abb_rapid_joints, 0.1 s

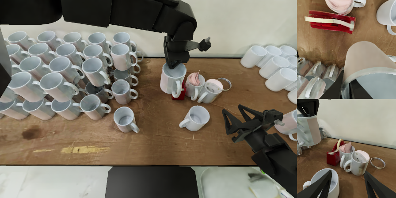R joints -5 67 71 -127 -55 -49 -26, 406 -258 192, 95 25 -21, 26 -97 3, 57. L joints 89 -3 -111 74 87 -13 -68, 570 -62 230, 6 0 -100, -100 -7 -6, 8. Torso joints 60. Base. Camera 217 26 593, 50 0 -87, 0 -100 0
T_ROB_R: MoveAbsJ [-4.6,66.7,70.7,-127.3,-54.8,-49.5,-26.5], vmax, fine, tool0;
T_ROB_R: g_MoveTo 57.4;
T_ROB_L: MoveAbsJ [89.3,-3.1,-111.3,74.4,86.6,-13.0,-67.9], vmax, fine, tool0;
T_ROB_L: g_MoveTo 8.1;
Set_torso [60.0];
Set_base [0.0,0.0,0.0];

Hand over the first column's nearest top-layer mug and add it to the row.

T_ROB_R: MoveAbsJ [-7.7,63.0,73.4,-128.7,-49.6,-52.2,-20.3], vmax, fine, tool0;
T_ROB_R: g_MoveTo 58.5;
T_ROB_L: MoveAbsJ [89.8,-3.1,-111.3,74.4,86.6,-13.0,-67.9], vmax, fine, tool0;
T_ROB_L: g_MoveTo 0.0;
